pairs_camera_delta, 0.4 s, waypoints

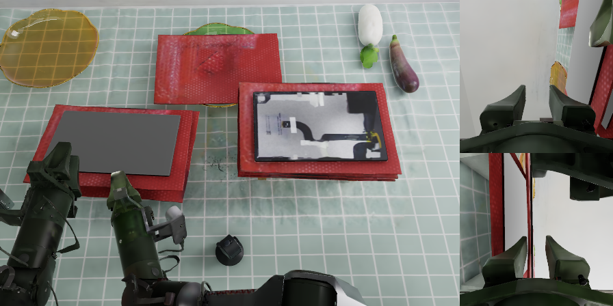R -192 52 736, -34 -76 56, 1 -60 -80, 25. L -270 3 684, 5 -82 58, 4 58 81, 30. Camera 813, -2 -45 -89

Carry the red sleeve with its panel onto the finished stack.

R: position x=+3 y=+11 z=+25 rotation rx=-16.5 ry=-4.9 rz=-4.2 grip=+2 | L: position x=+2 y=-4 z=-7 rotation rx=+0.8 ry=+0.2 rz=+0.5 grip=+1
